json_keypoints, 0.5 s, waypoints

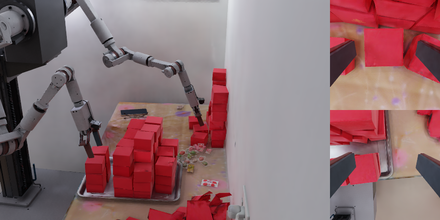R 389 -407 208, 25 1 -97, -3 -100 -2, 78. L 719 181 79, 34 9 -94, 26 -97 1, 77. Camera 886 -1699 990, -17 90 -41, 98 18 0
{"right": {"points": [359.3, -408.4, 323.8, 390.8, -358.3, 208.4, 388.1, -456.5, 206.9]}, "left": {"points": [678.5, 170.3, 191.0, 732.0, 133.6, 78.9, 706.6, 227.7, 78.4]}}

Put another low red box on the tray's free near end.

{"right": {"points": [359.7, -408.4, 324.1, 391.1, -358.3, 208.7, 388.3, -456.5, 207.2]}, "left": {"points": [675.8, 172.4, 153.2, 729.6, 135.7, 41.1, 703.1, 230.1, 40.3]}}
